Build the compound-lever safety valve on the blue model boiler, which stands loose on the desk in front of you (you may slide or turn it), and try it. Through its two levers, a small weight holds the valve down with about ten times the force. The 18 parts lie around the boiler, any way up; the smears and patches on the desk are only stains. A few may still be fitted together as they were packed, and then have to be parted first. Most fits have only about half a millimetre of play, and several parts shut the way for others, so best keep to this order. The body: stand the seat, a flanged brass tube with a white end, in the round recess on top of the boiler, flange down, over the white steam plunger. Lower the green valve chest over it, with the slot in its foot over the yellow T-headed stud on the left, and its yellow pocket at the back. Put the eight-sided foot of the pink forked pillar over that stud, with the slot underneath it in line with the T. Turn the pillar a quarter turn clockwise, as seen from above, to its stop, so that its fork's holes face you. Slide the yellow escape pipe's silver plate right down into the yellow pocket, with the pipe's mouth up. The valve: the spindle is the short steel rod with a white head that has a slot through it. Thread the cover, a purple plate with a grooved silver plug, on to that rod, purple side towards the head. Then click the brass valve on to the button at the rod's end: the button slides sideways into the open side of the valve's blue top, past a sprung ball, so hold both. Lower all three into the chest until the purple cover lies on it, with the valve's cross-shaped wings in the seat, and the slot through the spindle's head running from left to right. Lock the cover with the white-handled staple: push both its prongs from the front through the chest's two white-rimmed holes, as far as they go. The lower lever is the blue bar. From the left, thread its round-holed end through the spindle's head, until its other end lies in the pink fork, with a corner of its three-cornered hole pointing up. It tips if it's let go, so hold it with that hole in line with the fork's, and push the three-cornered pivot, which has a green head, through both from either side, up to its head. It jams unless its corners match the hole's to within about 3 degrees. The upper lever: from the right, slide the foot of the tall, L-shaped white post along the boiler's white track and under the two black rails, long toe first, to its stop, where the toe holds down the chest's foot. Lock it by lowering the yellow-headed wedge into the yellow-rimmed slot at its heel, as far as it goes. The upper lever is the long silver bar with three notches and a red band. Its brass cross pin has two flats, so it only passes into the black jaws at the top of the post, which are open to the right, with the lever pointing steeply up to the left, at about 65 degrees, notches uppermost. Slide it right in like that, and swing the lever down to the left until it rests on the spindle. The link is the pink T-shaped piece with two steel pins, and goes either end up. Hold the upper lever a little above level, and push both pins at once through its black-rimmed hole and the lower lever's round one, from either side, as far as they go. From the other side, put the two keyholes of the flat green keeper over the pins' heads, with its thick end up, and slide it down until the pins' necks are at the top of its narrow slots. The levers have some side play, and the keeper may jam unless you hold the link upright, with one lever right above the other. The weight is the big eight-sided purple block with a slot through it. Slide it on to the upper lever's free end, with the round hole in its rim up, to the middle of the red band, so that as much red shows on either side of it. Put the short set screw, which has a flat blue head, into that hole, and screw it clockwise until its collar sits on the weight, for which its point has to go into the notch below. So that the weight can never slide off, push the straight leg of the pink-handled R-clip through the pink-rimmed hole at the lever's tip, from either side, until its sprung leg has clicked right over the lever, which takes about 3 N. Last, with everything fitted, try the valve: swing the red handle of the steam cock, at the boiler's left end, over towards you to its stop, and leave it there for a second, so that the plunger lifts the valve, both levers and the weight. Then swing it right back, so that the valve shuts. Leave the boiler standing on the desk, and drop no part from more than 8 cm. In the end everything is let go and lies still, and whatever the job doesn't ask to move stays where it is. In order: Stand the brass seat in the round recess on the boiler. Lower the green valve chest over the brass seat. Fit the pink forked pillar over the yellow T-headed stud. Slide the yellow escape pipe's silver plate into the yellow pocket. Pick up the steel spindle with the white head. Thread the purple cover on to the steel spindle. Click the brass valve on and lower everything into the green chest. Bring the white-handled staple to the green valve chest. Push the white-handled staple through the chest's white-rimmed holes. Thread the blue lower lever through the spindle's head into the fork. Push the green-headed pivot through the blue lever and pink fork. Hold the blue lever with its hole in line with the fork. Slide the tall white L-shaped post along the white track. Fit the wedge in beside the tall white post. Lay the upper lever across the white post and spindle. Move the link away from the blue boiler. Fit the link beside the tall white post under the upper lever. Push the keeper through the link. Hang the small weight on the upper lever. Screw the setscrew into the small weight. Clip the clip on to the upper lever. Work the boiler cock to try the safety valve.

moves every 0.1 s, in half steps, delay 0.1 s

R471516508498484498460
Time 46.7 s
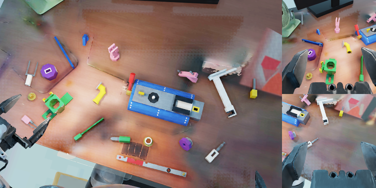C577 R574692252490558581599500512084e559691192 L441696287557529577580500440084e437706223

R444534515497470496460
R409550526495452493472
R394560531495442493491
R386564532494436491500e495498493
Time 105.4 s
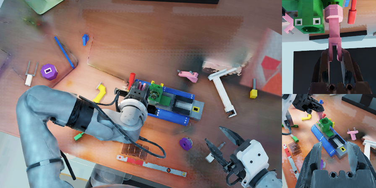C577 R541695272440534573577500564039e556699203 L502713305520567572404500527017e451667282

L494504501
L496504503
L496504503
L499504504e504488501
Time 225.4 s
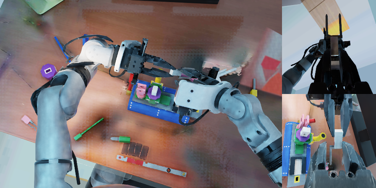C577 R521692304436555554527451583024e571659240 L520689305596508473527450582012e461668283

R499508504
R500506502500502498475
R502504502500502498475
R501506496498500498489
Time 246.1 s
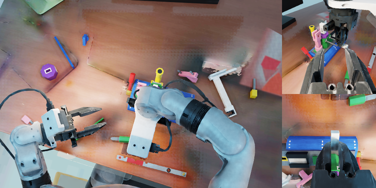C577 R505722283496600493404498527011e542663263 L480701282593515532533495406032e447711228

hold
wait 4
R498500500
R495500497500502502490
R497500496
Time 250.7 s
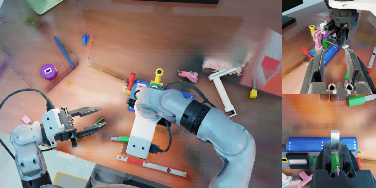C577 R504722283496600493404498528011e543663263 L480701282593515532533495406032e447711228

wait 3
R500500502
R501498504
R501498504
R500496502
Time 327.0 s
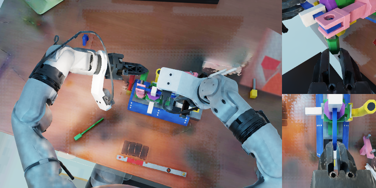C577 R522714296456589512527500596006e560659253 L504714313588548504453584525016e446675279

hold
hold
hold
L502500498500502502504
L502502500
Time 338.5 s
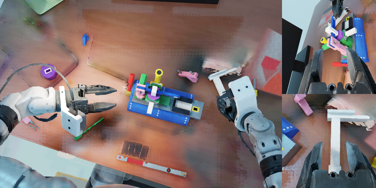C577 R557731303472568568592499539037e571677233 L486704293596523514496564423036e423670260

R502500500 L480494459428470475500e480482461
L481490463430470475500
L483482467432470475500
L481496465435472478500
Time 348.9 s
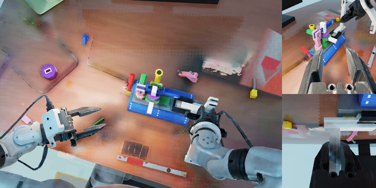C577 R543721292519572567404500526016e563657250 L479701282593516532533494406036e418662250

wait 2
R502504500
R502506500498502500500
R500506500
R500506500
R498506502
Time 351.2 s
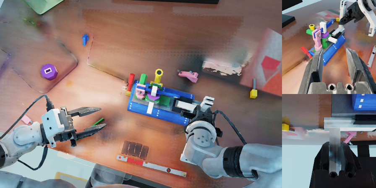C577 R541723292519572566404500527016e562659252 L479701282593516532533494406036e418662250

R490500502
R488500502
R490500502
R490500502
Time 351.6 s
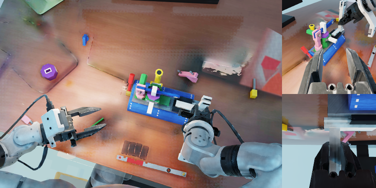C577 R540723293519572566404501527016e561659253 L479701282593516532533494406036e418662250

R490500502
R488500502
R490500502
R490500502
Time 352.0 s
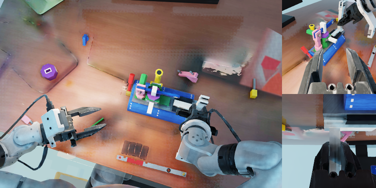C577 R538723293519572566404500527016e560660254 L479701282593516532533494406036e418662250

R490500502
R490500502
R490500502
R490500502
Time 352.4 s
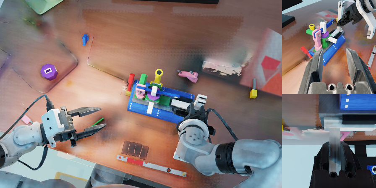C577 R537723294519572566404500528016e559660255 L479701282593516532533494406036e418662250

R490500502
R488500502
R490500502
R486500503
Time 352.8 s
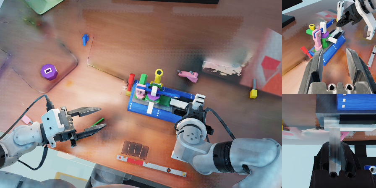C577 R536723294520572566404501528016e558660255 L479701282593516532533494406036e418662250

R500500500500500500500
R500500500
hold
hold
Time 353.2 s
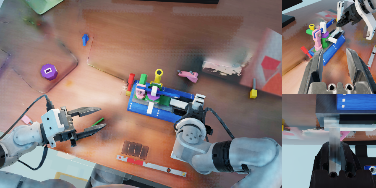C577 R536723294521572566404501529016e558661256 L479701282593516532533494406036e418662250

hold
R500500500500496500500
R500500502500494502500
R500500500500494502500
hold
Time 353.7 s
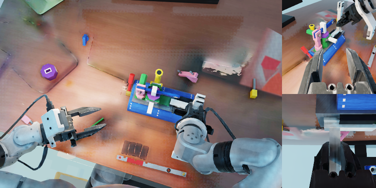C577 R536723294520572566404501529016e558660255 L479701282593516532533494406036e418662250

hold
hold
hold
R500500500
R496500503500496500500
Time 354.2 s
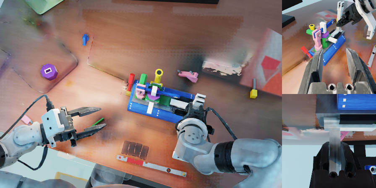C577 R536723294519572566404500527016e558660255 L479701282593516532533494406036e418662250

R494500503500498502500
R496502503501502506500
R498502500500506502500
R494502499500508500500
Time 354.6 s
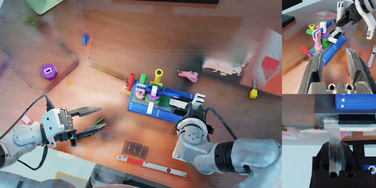C577 R536723294518572567404499527016e558660255 L479701282593516532533494406036e418662250

R492500500499504494500
R492500502497502493500
R494498501497496494500
R496498503498494498500
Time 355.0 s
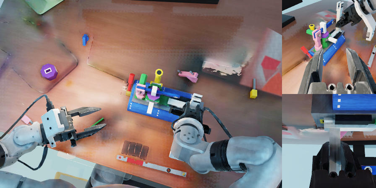C577 R535723294521572566404502528016e557661256 L479701282593516532533494406036e418662250

R496498503501492504500
R498500502502494508500
R498500502502500508500
R496502503503506506500
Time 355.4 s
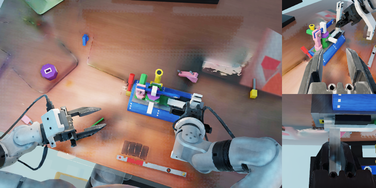C577 R534723294517573566403500525016e557660256 L479701282593516532533494406036e418662250

R492500502500508502500
R492500502500508498500
R492500500499504496500
R494498501498502492500
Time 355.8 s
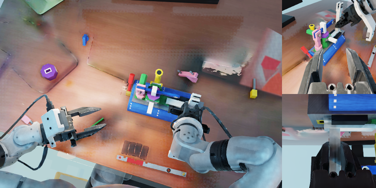C577 R533723295519572566404500527016e557661256 L479701282593516532533494406036e418662250

R493498503499498496500
R494500503498496500500
R493500503
R494500501501498504500
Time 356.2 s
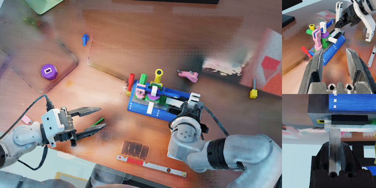C577 R533723295521572566404503528016e555661257 L479701282593516532533494406036e418662250

R494500501
R492500502
R493500503
R493500503
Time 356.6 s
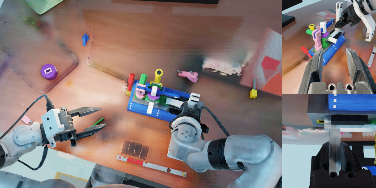C577 R533723295520572566404502528016e556661257 L479701282593516532533494406036e418662250

R500500500500500500500
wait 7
R500500500498500502500
R502500500499500504500
hold
hold
hold
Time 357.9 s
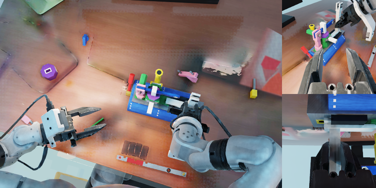C577 R533723295519573566404501526016e556661257 L479701282593516532533494406036e418662250

hold
hold
R502500502500498500500
R498500502
R496500503501500504500
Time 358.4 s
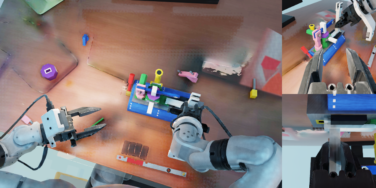C577 R533723295518573566404500526016e557661256 L479701282593516532533494406036e418662250

R494502503502502508500
R491502504501506504500
R488502502500508498500
R488500502498504492500
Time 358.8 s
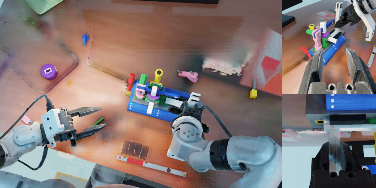C577 R533723295518573566404499528016e557661256 L479701282593516532533494406036e418662250

R488498500498498490500
R488498502499490494500
R491496504500486498500
R491498504501486504500
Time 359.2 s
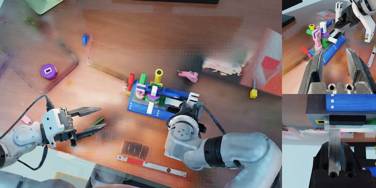C577 R533723295524573564405504531017e554661258 L479701282593516532533494406036e418662250

R491498506502488510500
R493500505504494511500
R493500503504500509500
R490500502505506503500
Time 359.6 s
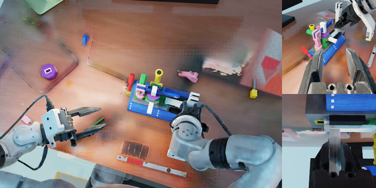C577 R533723295518574565404500527016e556660257 L479701282593516532533494406036e418662250

R490500502502508498500
R488498502501504494500
R488498502498496492500
R488498502499492496500
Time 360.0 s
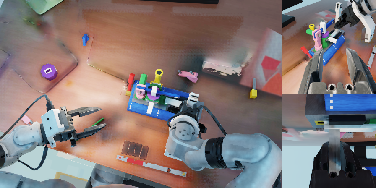C577 R533723295523573564405502532017e555662258 L479701282593516532533494406036e418662250

R489498504500488500500
R489498504501490504500
R489498504503492506500
R489498504503494506500
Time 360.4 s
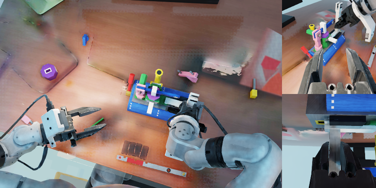C577 R533723295522574564405503530017e555661258 L479701282593516532533494406036e418662250

R489498504503494504500
R489498504503494504500
R489498504502494502500
R500500500500500500500
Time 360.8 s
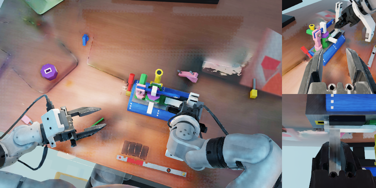C577 R533723295521574564404502530016e555661257 L479701282593516532533494406036e418662250

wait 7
R498500500500500500521
R498500500500500500521
R500500500500500500512
hold
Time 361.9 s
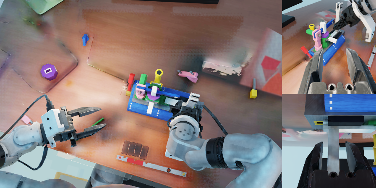C577 R532723295521574564404502529035e555661258 L479701282593516532533494406036e418662250

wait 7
R497484486
R493468473
R502444457500496500500
R513430451498494502500
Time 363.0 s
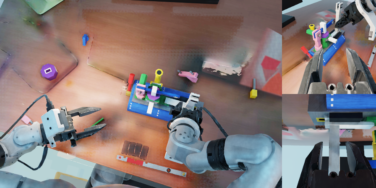C577 R532721293521574564405502530036e555659257 L479701282593516532533494406036e418662250

R536420444496492503500
R549420439492488502500
R544454453488488502500
R526492468486486503500e533480428
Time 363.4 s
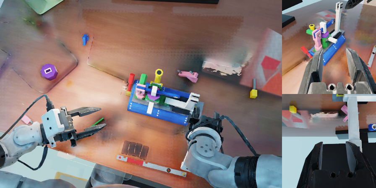C577 R540704286521572566404500529036e565646245 L479701282593516532533494406036e418662250

R521514482486488501500e522502455
R527508493492492500500
R528502499496494499500
R530502498496494499500
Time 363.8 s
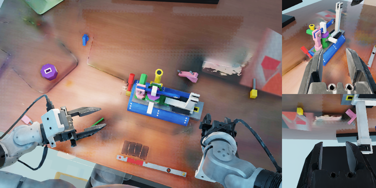C577 R546702283516576563403500524036e570642233 L479701282593516532533494406036e418662250

R534504495494496499500
R527506495494496499500
R526512499496496501500
R525516503
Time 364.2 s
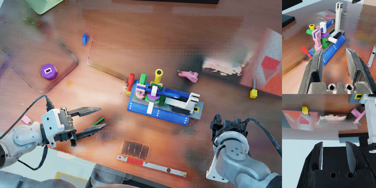C577 R551702282514577562402500522036e571642227 L479701282593516532533494406036e418662250

R530518508498496498500
R530518508496496499500
R534520508
R534520508496496499500
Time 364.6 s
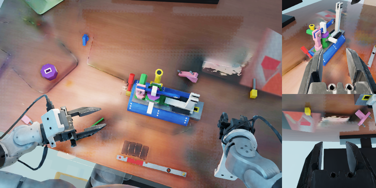C577 R555704284513577562402500520036e572642226 L479701282593516532533494406036e418662250

R534520508
R530516506
R526520507
R525522511498498498500
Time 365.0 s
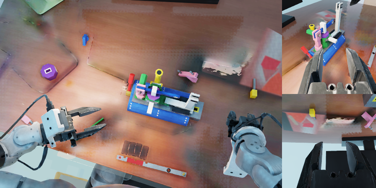C577 R561707285511578561402500519036e572643226 L479701282593516532533494406036e418662250

R527524513
R525522515500498498500
R525524515500498500500
R525524515
